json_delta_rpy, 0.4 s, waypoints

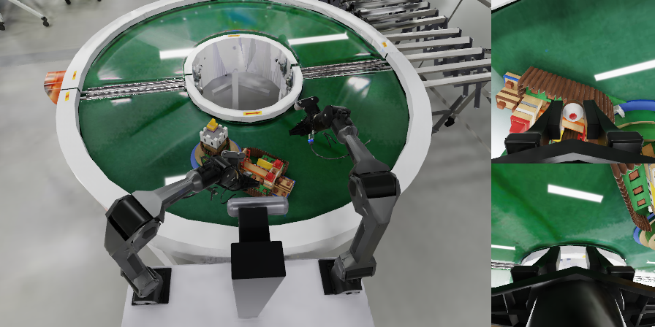R 481 -225 169, 51 19 -84, -36 93 0, 35. L 283 13 104, 25 -25 -93, 27 95 -18, 24. Camera -181 28 920, 57 -4 -82, -5 -100 1

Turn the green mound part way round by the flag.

{"right": {"position": {"x": 17.0, "y": 72.7, "z": 25.4}, "rotation": {"roll": 3.6, "pitch": -8.6, "yaw": 7.2}}, "left": {"position": {"x": 51.8, "y": 25.9, "z": 4.8}, "rotation": {"roll": -5.6, "pitch": -13.9, "yaw": -0.1}, "grip": 0.00}}
